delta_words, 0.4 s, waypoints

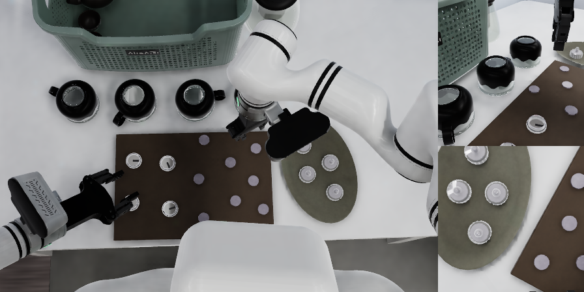R 57 932 264, 0 100 0, -85 0 -52, 31. L -169 954 163, 66 57 49, 59 0 -81, 36. Camera 1014, 0 97 24, 100 0 0

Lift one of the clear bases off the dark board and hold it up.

R right 0 close 1 L right 9 down 3 away 7 tipaway 0 close 1
